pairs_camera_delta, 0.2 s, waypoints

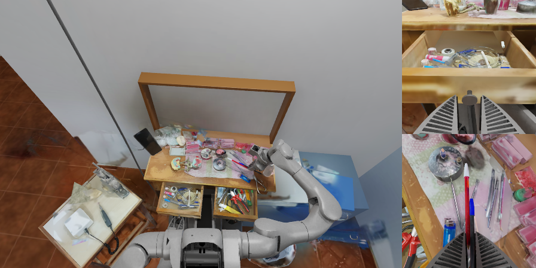R 292 199 1370, -27 38 89, 57 -68 46, 12. L -132 503 1349, 11 -40 91, 99 8 -8, 35. Camera 1334, -2 -56 -83

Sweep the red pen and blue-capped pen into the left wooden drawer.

R: position x=-32 y=+26 z=-38 rotation rx=-1.1 ry=-3.5 rz=-9.8 grip=-7 | L: rotation rx=+0.0 ry=+0.0 rz=+0.0 grip=+1
